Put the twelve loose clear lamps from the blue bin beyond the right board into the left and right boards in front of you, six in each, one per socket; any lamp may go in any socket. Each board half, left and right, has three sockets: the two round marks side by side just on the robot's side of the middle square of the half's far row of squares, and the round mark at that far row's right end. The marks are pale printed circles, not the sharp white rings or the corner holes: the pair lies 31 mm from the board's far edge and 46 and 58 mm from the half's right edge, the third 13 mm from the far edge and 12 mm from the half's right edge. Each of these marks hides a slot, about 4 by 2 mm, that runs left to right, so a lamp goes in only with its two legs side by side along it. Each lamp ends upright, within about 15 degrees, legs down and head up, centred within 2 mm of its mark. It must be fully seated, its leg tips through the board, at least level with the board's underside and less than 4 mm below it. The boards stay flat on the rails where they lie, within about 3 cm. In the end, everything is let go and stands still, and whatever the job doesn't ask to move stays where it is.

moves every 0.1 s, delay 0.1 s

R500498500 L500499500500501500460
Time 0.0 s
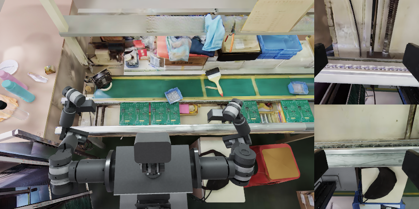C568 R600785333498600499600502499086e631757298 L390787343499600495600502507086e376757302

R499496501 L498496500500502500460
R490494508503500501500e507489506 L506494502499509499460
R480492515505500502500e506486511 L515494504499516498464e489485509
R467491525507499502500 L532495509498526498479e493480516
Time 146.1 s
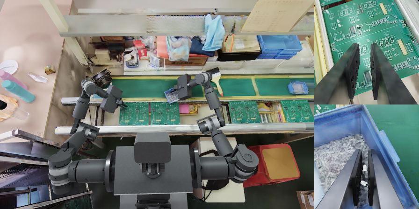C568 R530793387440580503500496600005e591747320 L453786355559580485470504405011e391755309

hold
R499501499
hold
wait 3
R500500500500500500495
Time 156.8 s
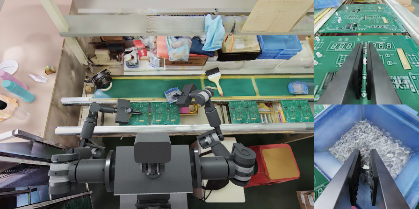C568 R535793379446580526543500590009e594764304 L477797349592540502502500400003e397775282

R500483500507486494500 L498492502517507506500
R500482496513474488500 L496491504529514508500
R499485492519464484500 L494492506539521510500
R499492490520459483500 L493492507542524511500
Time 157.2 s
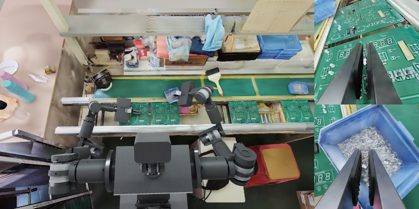C568 R534787377450584522505477597007e596761308 L476794350586551502479539410003e395774284

R500500500500500500500 L500500500500500500500
R500500500500500500500 L500500500500500500500
R500500497506487495500 L499499500512507503500
R500499499502495498500 L499498502505503501500
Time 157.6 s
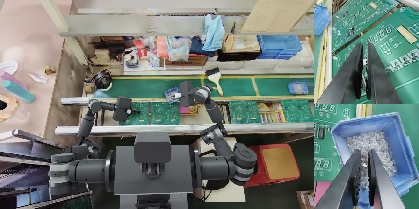C568 R534786375452585521486469594007e598759310 L475793351584554503469552421003e393773287

hold
R500500500500500500495
R500500500500500500495
hold
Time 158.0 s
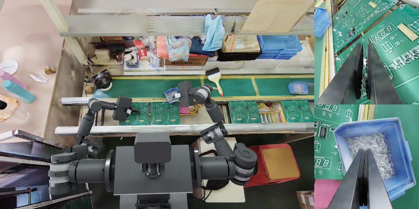C568 R534786375452585521486469594000e598758311 L475794351584554502469552420003e393772287

hold
R500499500500500500512
R500500500500500500512
R499500500500500500506
hold
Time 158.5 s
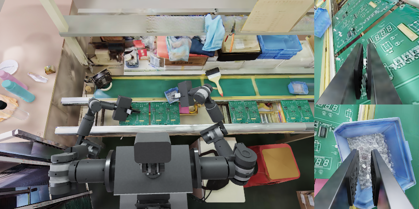C568 R534786375452585521486469594011e598758311 L475794351584554502469552420003e392772287

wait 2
R500498500501499500500 L499499499
R500497500501498499500 L499498497
R501496500507490496500 L494494491502501502500
R501495501512482494500 L489490486503501504500
R502498501519470489500 L488497498512507515500
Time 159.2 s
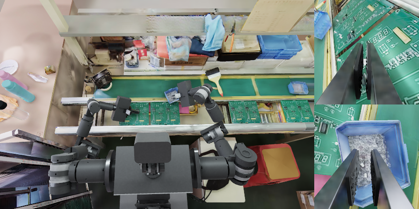C568 R534785375453586522471462588011e600757311 L473791348583556503467553422003e391771289

R502500502526461485500 L489505512520513525500
R503502502527457483500 L490505521521517529500
R503503502527456482500 L490505522520519531500
R503502502526457481500 L490505522518520531500
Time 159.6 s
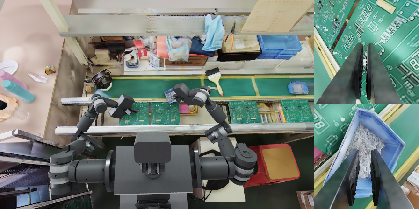C568 R535785376457586528420450532011e606755312 L468794353554584506429549449003e392762302

R504502502525457480500e511496500 L491504522516521531500
R504502502525456480500e509496501 L491504522513523531500
R502502502524456479500 L491503521510524531500
R503502502524456478500 L494502515506515521500
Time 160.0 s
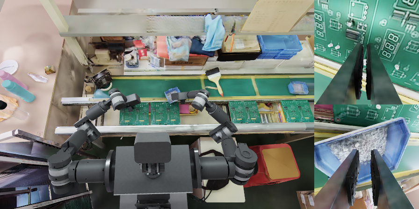C568 R536786377462586534413479456011e611752313 L463797362513599511402514486003e400748316

R503502502523456478500 L497501509503508511500e521494503
R503502502522457476500 L497503505501506508500e518500499
R503501502522457476500e506494502 L499504504501506508500
R503501502522456475500e505496501 L499504503501504505500
